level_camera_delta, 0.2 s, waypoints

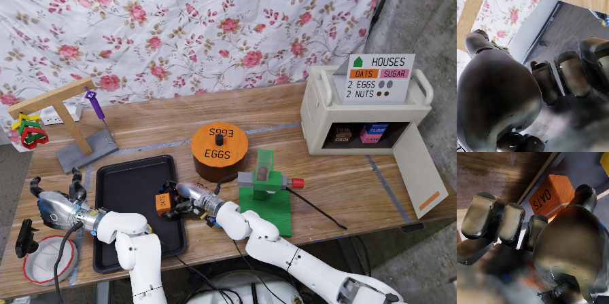R -203 845 432, -82 55 -16, 19 0 -98, 69, tips -6 -132 242, -6 -216 242, 9 -149 145, 31 -153 139, 49 -153 126. L -469 687 433, -35 27 90, -93 0 -36, 81, tips -42 127 229, -44 223 226, -17 158 128, 3 162 122, 21 171 111. Camera 885, 0 80 61, 100 0 0

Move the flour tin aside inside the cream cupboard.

R510475500500500500503t500500500 L500500500500500500502t500500500i500499500
